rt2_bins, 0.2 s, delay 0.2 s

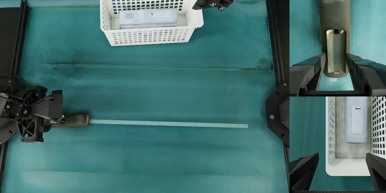R 265 -119 231, -4 52 -85, 100 6 -1, 56. L -27 287 39, 1 -24 -97, -100 -4 0, 23. Camera -164 3 809, 26 0 -96, 1 -100 0

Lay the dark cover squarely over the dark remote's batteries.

0 128 128 128 128 128 128 0 128 129 125 133 128 128 178
